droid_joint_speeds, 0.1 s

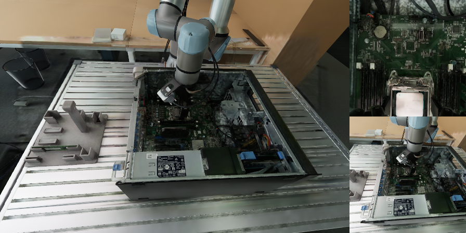R joints 61 -96 145 -139 -91 62, 332 -35 34, -2 0 -100, 100 -2 -2, 66. Camera 740 -135 511, -62 12 -77, 9 99 8

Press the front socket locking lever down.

[-0.03, -0.05, -0.17, 0.22, 0.00, -0.03, 0.25]
